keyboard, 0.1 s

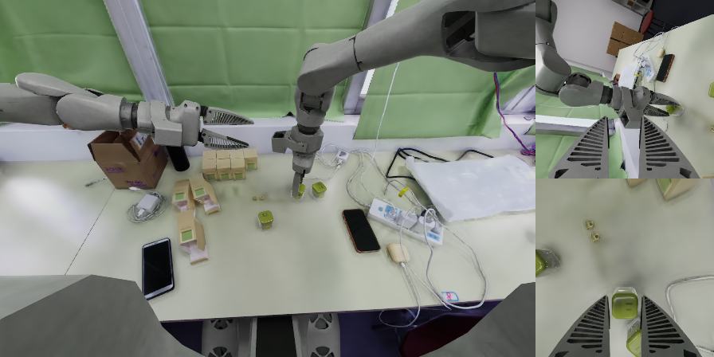R 108 572 481, 0 100 0, 33 0 94, 53. L -54 334 460, 94 29 18, -23 92 -31, 53. Base. Head 0 48. Camera 619, 1 74 67, 100 -1 0

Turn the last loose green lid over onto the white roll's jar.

R> r2 z2
